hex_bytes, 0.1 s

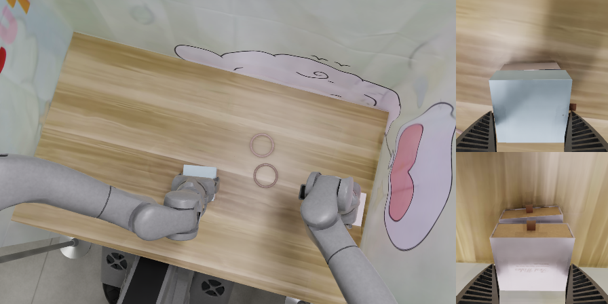R 332 1109 -2, 41 91 -10, 21 1 98, 92. L -82 1111 74, 3 96 28, -100 0 9, 92. Camera 1198, 0 99 13, 100 0 0

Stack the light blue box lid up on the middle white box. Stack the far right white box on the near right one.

80C80B8168008008004278037FB819800800800434
